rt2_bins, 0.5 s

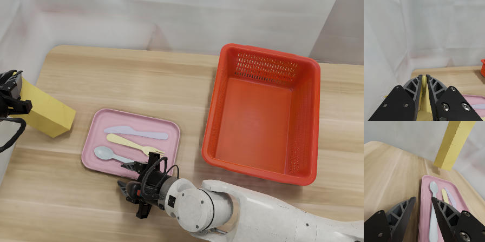R 291 177 37, 38 76 -53, 90 -19 38, 38. L 441 375 245, 88 -14 -45, -17 -99 -1, 9. Camera 95 39 802, 41 0 -91, 0 -100 0

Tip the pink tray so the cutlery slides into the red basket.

0 132 127 112 128 128 127 202 128 128 128 128 128 128 255
